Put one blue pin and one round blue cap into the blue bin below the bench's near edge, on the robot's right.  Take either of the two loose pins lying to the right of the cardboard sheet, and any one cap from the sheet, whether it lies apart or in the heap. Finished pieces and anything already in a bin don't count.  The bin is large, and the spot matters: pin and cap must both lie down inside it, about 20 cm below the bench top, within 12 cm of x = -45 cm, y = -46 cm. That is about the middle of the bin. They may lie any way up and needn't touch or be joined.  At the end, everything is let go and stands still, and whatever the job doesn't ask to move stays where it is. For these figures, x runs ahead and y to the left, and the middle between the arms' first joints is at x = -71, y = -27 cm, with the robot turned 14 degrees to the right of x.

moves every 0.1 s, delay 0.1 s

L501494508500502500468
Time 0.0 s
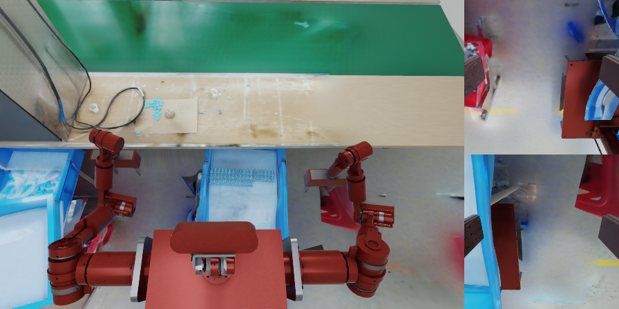C565 R597769333501600498600499502094e626740300 L394767352500600496600500499094e390739312

L501486518501503500468
L502478530501507500484
L502474539501510499500
L503476549502513499500
L503480556502516500500
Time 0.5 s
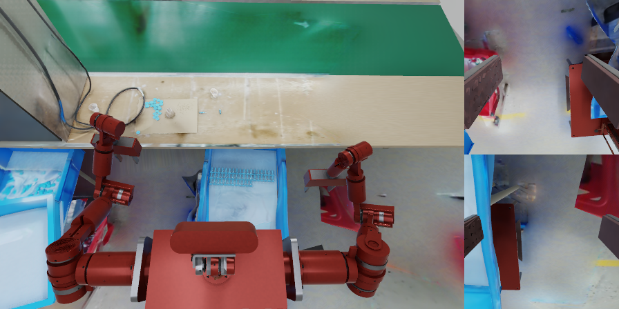C565 R597769333501600498600499502094e626740300 L396759366500600497599500484064e389728321

L504486560502516500500
L504491561502515499500
L503499550502509499500
L502503541502504499500
L502509527
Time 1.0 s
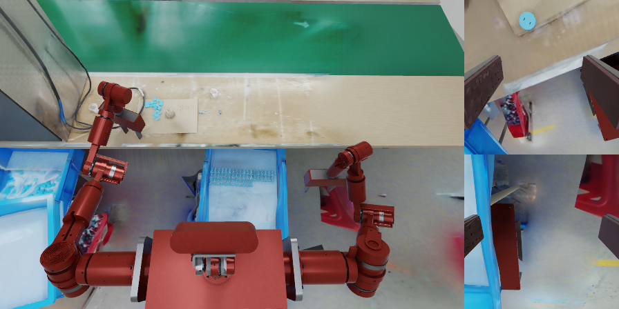C565 R597769333501600498600499502094e626740300 L397756395499600499591501459063e389704333

L502510517
L502508509
L501505504
L501501503
hold
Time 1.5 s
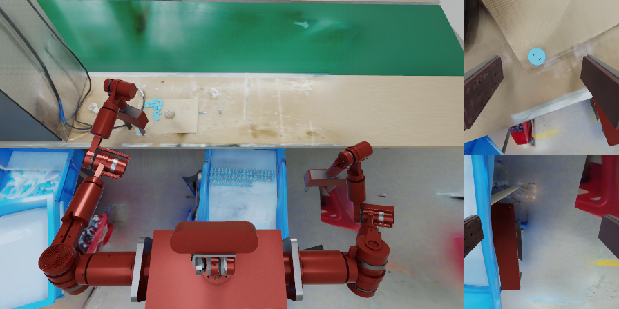C565 R597769333501600498600499502094e626740300 L398761401499600500591501458063e393695336

L500498501
L500498501
L500498501
hold
L498506502500500500469
L497513504500500500469
L498512503500499500485
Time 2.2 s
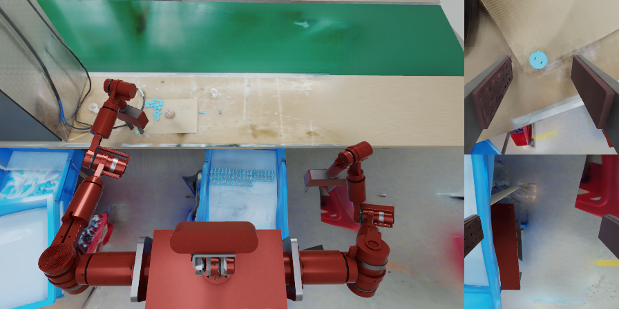C565 R597769333501600498600499502094e626740300 L397763402500600500591500458042e394694336

L499510501
L500508501
L500505501
L500502500
Le498505499
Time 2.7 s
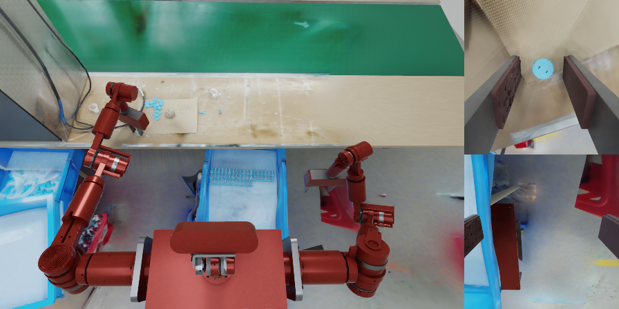C565 R597769333501600498600499502094e626740300 L397767403499600500591500459033e395693336

hold
hold
hold
L500500500500500500467
L500499500500500500467
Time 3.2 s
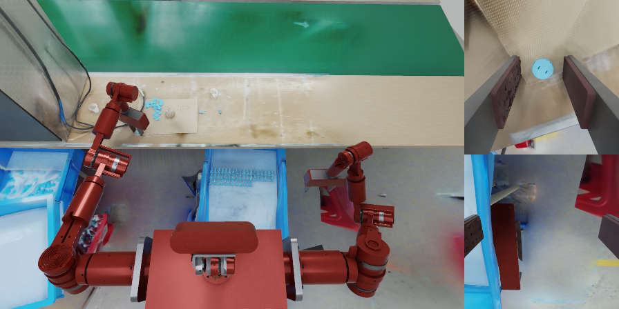C565 R597769333501600498600499502094e626740300 L397767403499600500591501459025e395694336

L500499500500500500483
L500500500500500500486
L500500500500500500486
L500500500500500500486
L500494500
L500489500
L503482498
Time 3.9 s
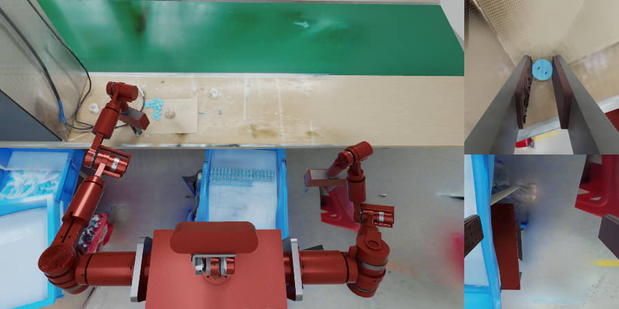C565 R597769333501600498600499502094e626740300 L397766402499600499591500459015e395694336

L506477496
L509482494
L511488493
L506495496
hold
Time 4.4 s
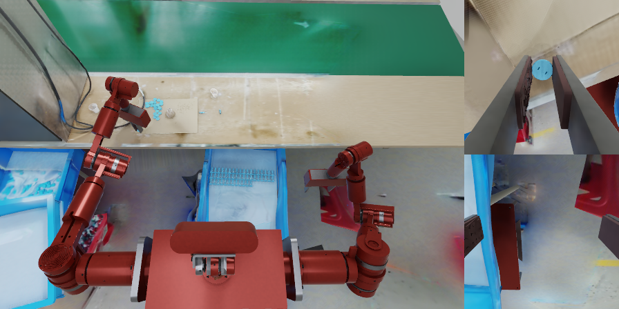C565 R597769333501600498600499502094e626740300 L402757400500600499591500458016e394696336

hold
hold
L509499494501501500490
L519500489
L531502481500503499490
L541501475500504498490
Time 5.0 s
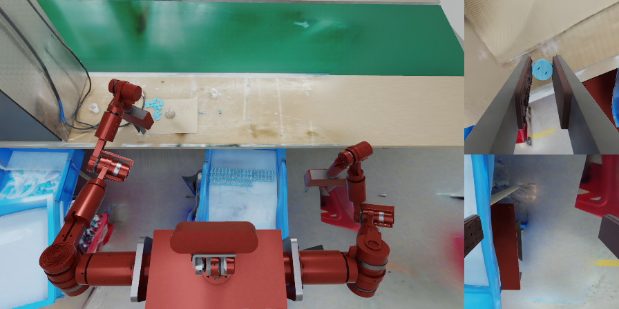C565 R597769333501600498600499502094e626740300 L407757397500600501591500458016e396702334

L548501470501505497490
L552501467501506497490
L553504467501507496490
L554505467501508496490
L554508467501508496490
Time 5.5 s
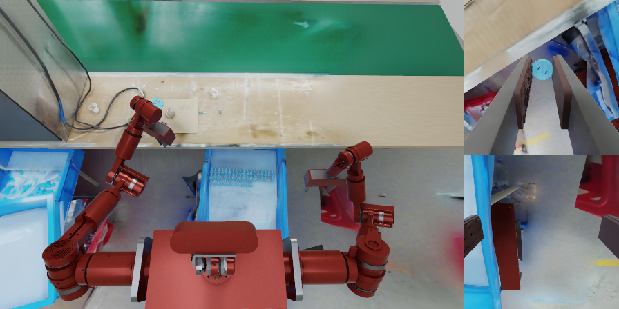C565 R597769333501600498600499502094e626740300 L434758380506600502585496448016e406718328

L554511467502508495490
L552515468501508496490e512519487
L552518468501508496490e507516489
L551521468502508496490
L549524469502508496490
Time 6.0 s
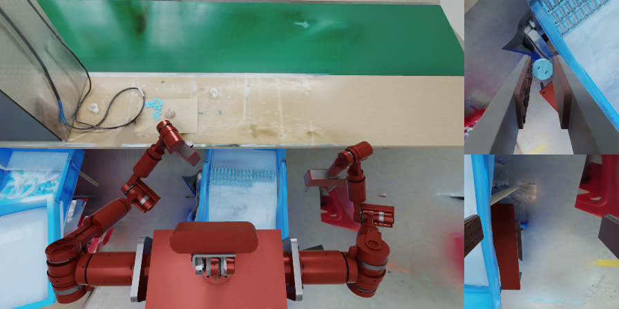C565 R597769333501600498600499502094e626740300 L463765363514599504576491436016e415728320

L549527470501508495490e506515487
L548530470501508495490e502512490
L546533471501508496490
L544535472501506497490
L541540474501506497490
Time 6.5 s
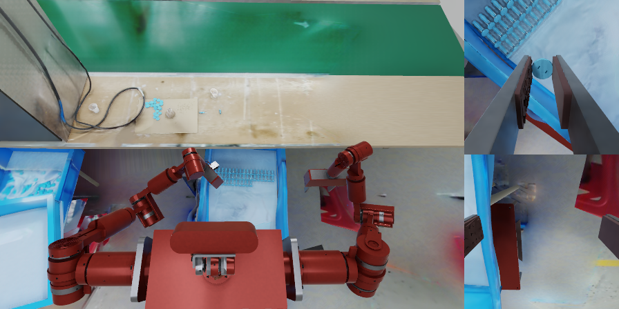C565 R597769333501600498600499502094e626740300 L489780347524597504565487425016e421737312

L538544476501505497490
L532549480501503498490
L527553483
L519549487
L514542491
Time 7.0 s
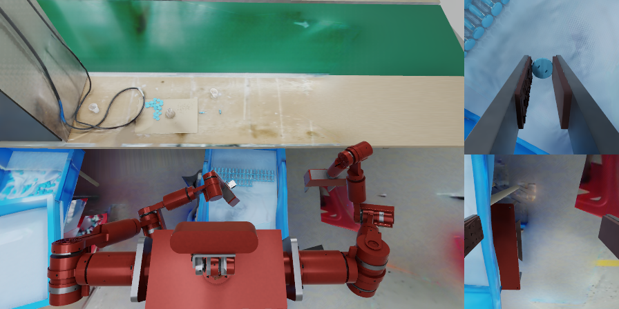C565 R597769333501600498600499502094e626740300 L507806336527596504560486421016e428744301

L509532494
L506523496e507503490
L503515498e505502494
L503509498
L502504499
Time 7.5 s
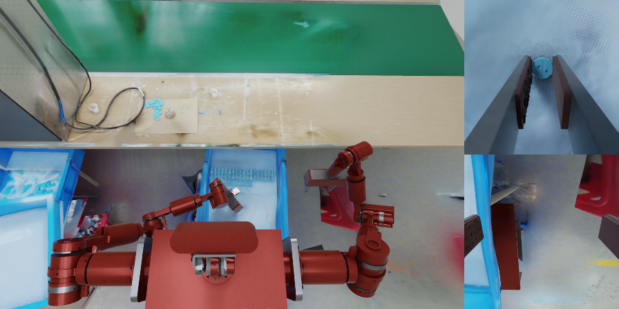C565 R597769333501600498600499502094e626740300 L511820333527596504560486421016e431746297

hold
hold
hold
L500498501500501500515
L500497501500501500515
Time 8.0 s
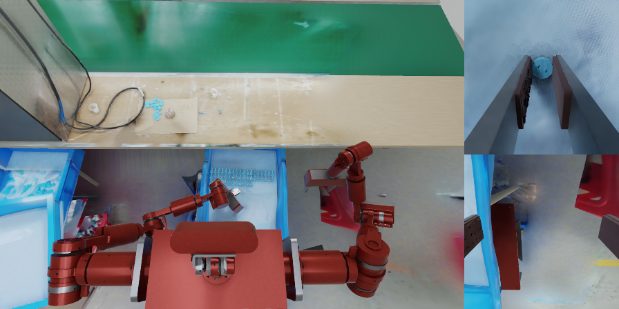C565 R597769333501600498600499502094e626740300 L511820334527596504560486421019e431745297

L500498500500500500508
hold
hold
hold
L499489502501499499518
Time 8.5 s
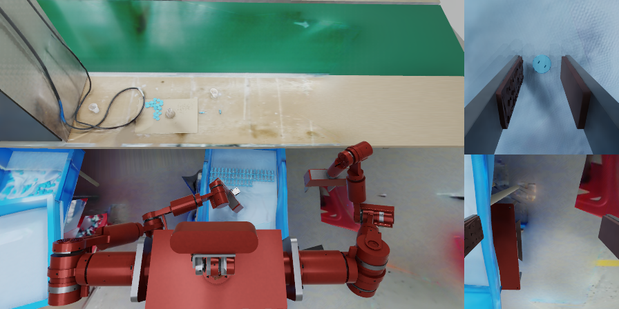C565 R597769333501600498600499502094e626740300 L511820334527596504559486421030e431745297

L499479504502498499518
L500465508505496498505
L497455510507494498500e500505492
L496448515509492497500e502504492
L495445520510489496500
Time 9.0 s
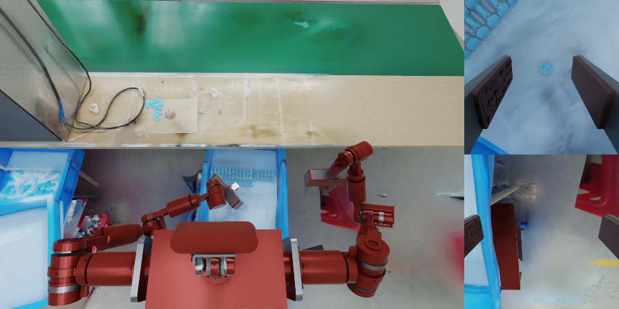C565 R597769333501600498600499502094e626740300 L510803337530594514565491424048e430746296

L495445526512488495500
L495446530513488495500
L494448535513487495500
L493450539514486494500
L492455544515486494500
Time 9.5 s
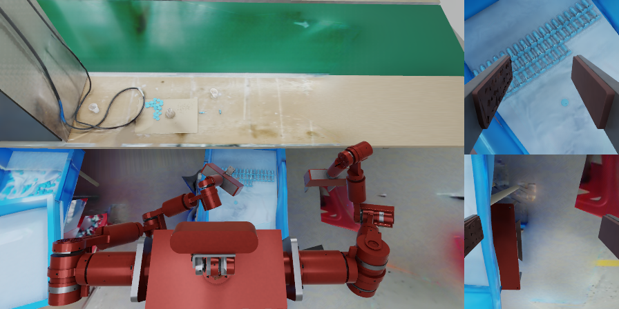C565 R597769333501600498600499502094e626740300 L507773354532585543581500441048e431744298

L491460548514487494500
L490468553514487494500
L489475557514487495500
L488485559513488495500
L488491561512488495500
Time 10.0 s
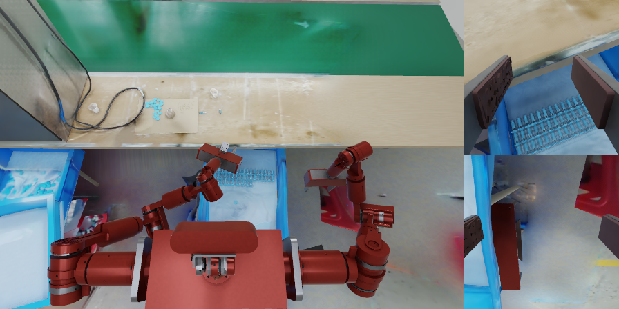C565 R597769333501600498600499502094e626740300 L503754382527566571593502463048e431740304

L487495562511489496500
L488497562510491497500e496483520
L488498562507494498500e496476525
L488497562505496498500
L490502551502498499500
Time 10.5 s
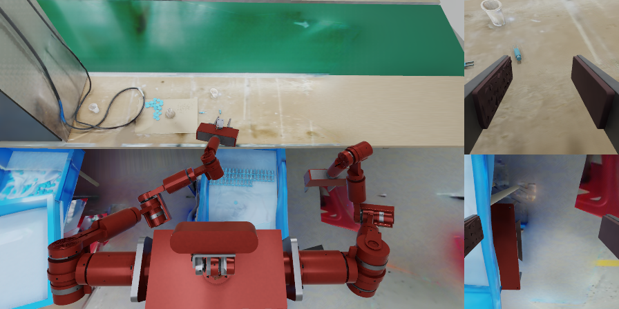C565 R597769333501600498600499502094e626740300 L496753416517551584598500480048e429732313

L492507540
L495512527
L496513516
L499510507
L499508504
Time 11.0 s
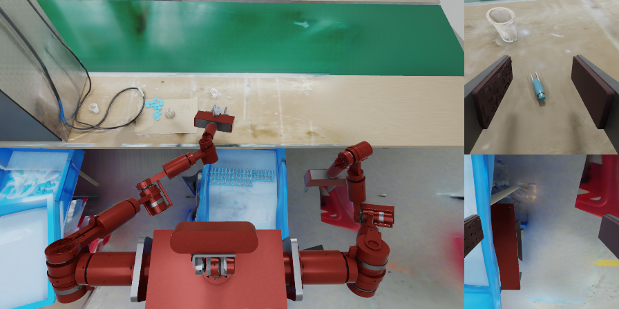C565 R597769333501600498600499502094e626740300 L493759432516550585598500481048e430721321

L500503502
hold
hold
hold
L499507501500500500486
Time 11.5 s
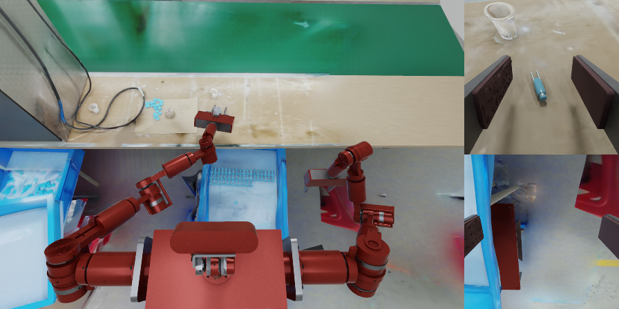C565 R597769333501600498600499502094e626740300 L493760433516550585598501481048e430720321

L499512503500500500486
L499512502500500500494
L500509501
L500507500
L500505500
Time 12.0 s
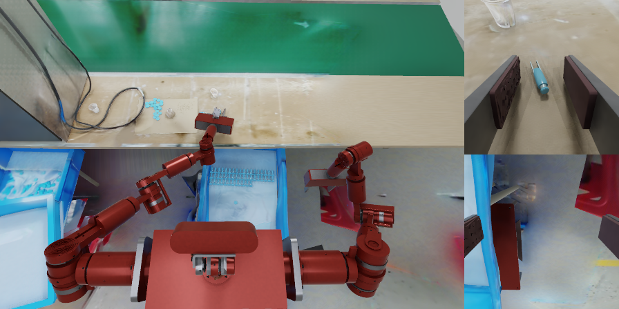C565 R597769333501600498600499502094e626740300 L492765434516550585598500481035e431719322

L500503500
hold
hold
hold
L501499500500500500466
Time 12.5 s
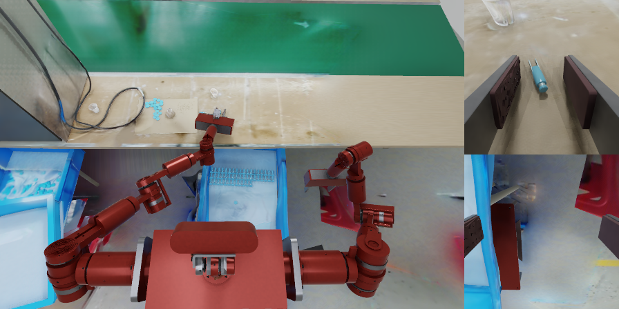C565 R597769333501600498600499502094e626740300 L493766434516550585598500481034e431718322

L501499500500500500466
L499501500500500500483
L499501500500500500494
L500500500500500500494
L500500500500500500494
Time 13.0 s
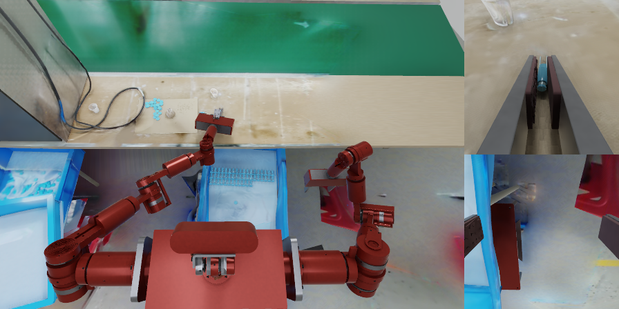C565 R597769333501600498600499502094e626740300 L493766434516550585598500481007e431718322

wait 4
L500494500
L500489500
L501483496
L501478493e496509496
L501482489e498512493
L501488487
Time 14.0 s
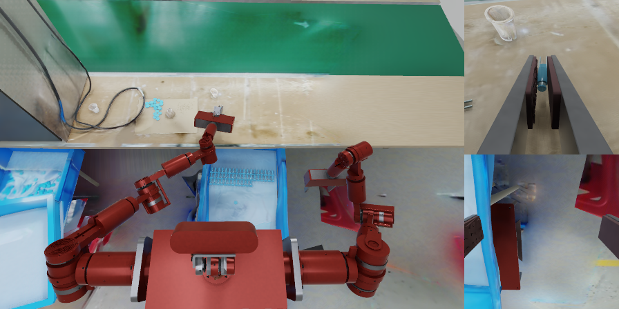C565 R597769333501600498600499502094e626740300 L493758431516550585598501481007e429720322

L503493492
hold
hold
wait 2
L501501489499501501494
L504501477499503501494
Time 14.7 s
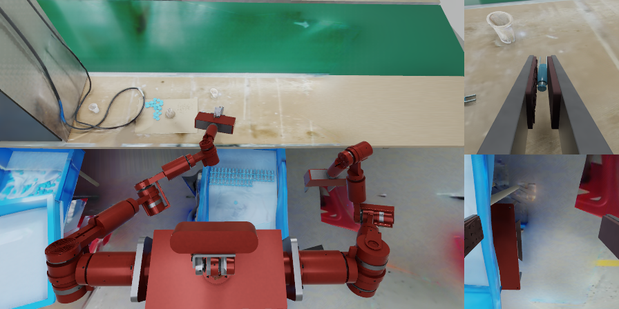C565 R597769333501600498600499502094e626740300 L494756428516550585598500481007e428723320

L508501461497507501494
L510502449495510502494
L511503440493513503494
L512503434491515504494e491524482
L512506433490517505494e496522481
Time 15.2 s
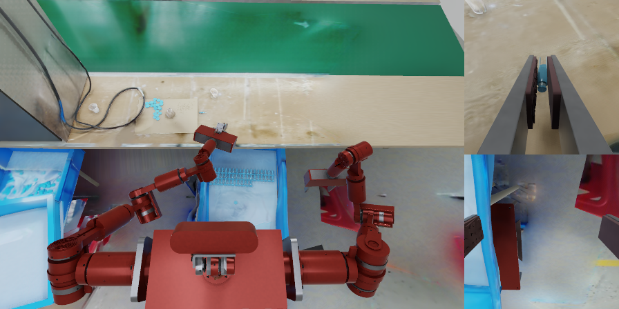C565 R597769333501600498600499502094e626740300 L499756402529558576593503463007e420734316

L513509433490519505494
L514514432489520504494
L513519434489520505494
L512525437489520505494e502515483
L512529438489521505494e505517479
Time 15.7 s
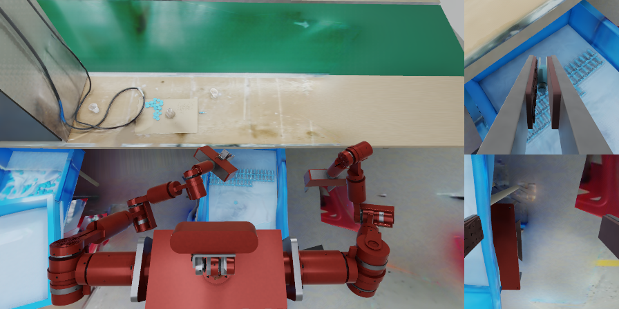C565 R597769333501600498600499502094e626740300 L506763366546574549573500431007e417741309

L512535440490520504494
L511540443490518504494
L509547450491516504494
L508550455492515504494e505517472
L506556462494512503494e508520464
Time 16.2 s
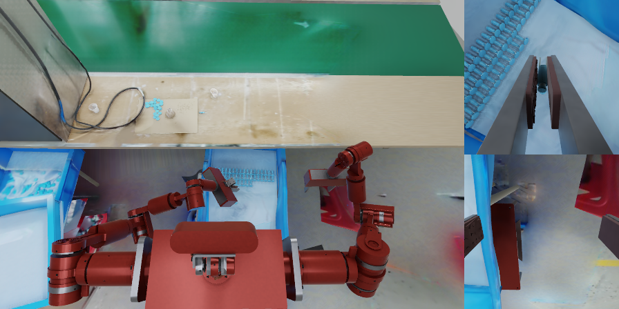C565 R597769333501600498600499502094e626740300 L511784336551584517545492411007e416749300

L507561466494508502494
L504556476497504501494
L502548486e504513469
L502535491e509510470
L501527492
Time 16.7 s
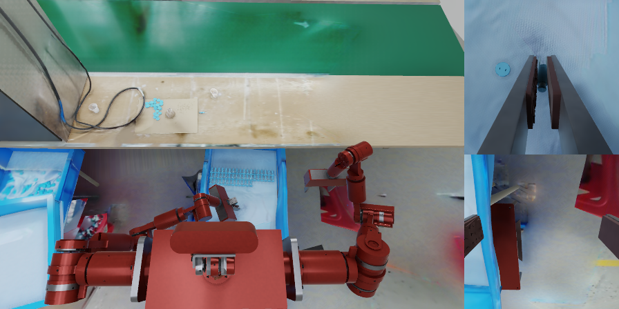C565 R597769333501600498600499502094e626740300 L513813323549587507535487407007e417756284

L501516496
L501509498
L501505499e507501491
L501501500e507501492
hold
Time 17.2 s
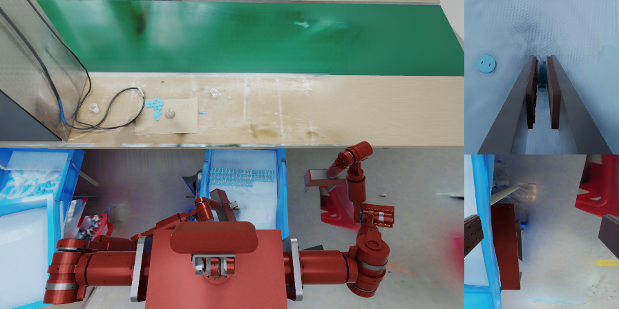C565 R597769333501600498600499502094e626740300 L514819321550586507535487407007e419758279

hold
hold
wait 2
L500499500500500500530
L499499500500500500530
L495488499500500500517
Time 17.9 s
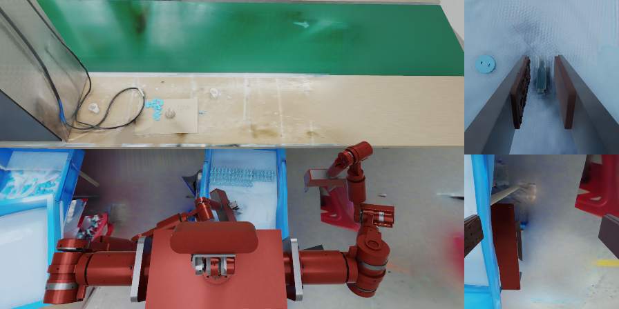C565 R597769333501600498600499502094e626740300 L514819321550586507535487407027e419758278

L490479498
L486467499e497502495
L481459498e498502495
L480458497
L481460497
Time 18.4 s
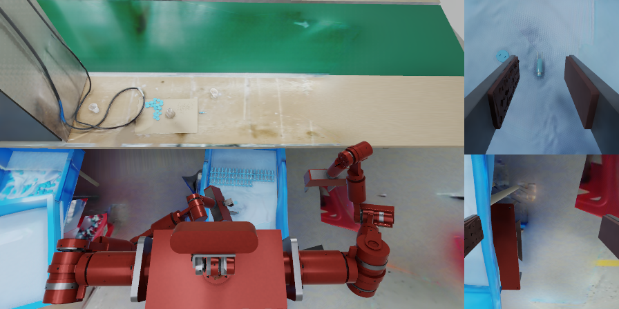C565 R597769333501600498600499502094e626740300 L507803320550586507535487407036e418759277

L486471498
L491482499
L495491500
L498498500
hold
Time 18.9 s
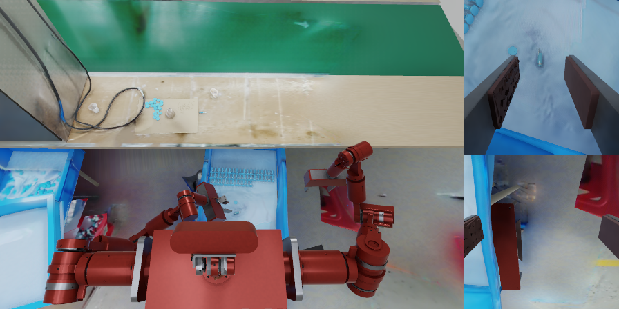C565 R597769333501600498600499502094e626740300 L502791320550586507535487407036e417758279

hold
hold
hold
hold
hold
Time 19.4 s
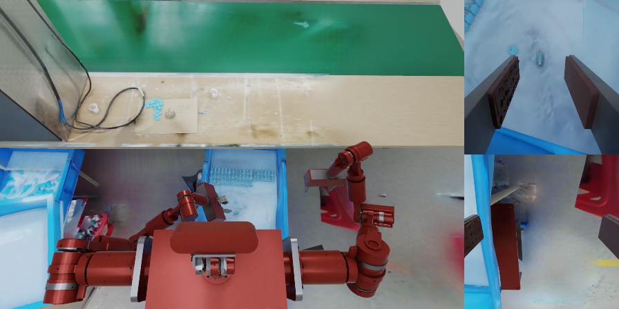C565 R597769333501600498600499502094e626740300 L502792320550586507535487407036e417758279

hold
hold
hold
hold
hold
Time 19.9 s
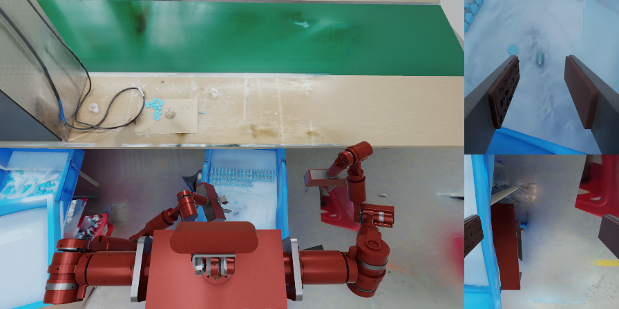C565 R597769333501600498600499502094e626740300 L502792320550586507535487407036e417758279

hold
hold
hold
hold
hold
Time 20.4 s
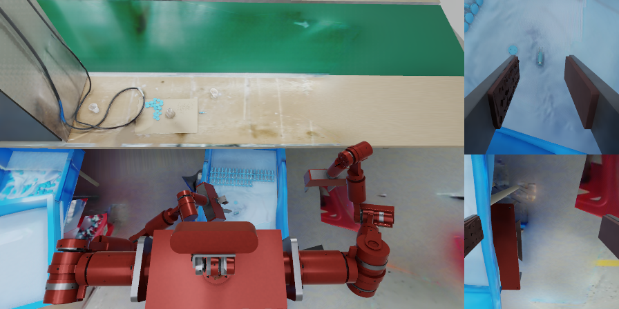C565 R597769333501600498600499502094e626740300 L502792320550586507535487407036e417758279

done
